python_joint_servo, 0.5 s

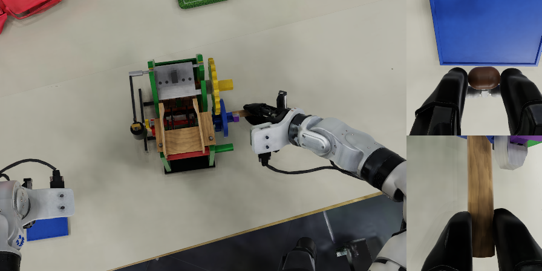R joints -66 -68 79 10 22 -11 9, 368 -124 42, 62 56 -55, 70 -9 70, 13. L joints -91 81 -99 20 -6 -2 -65, 290 318 54, 4 16 -99, -99 16 -2, 18. Camera 149 32 835, 24 -7 -97, -27 -96 0
right.servo_j([-1.144, -1.189, 1.386, 0.176, 0.382, -0.183, 0.152])
right.gripper.move(0.013)
left.servo_j([-1.594, 1.418, -1.728, 0.354, -0.113, -0.029, -1.142])
left.gripper.move(0.018)

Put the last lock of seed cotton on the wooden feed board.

right.gripper.move(0.000)
left.servo_j([-1.704, 1.385, -1.670, 0.543, -0.009, -0.532, -1.133])
left.gripper.move(0.016)
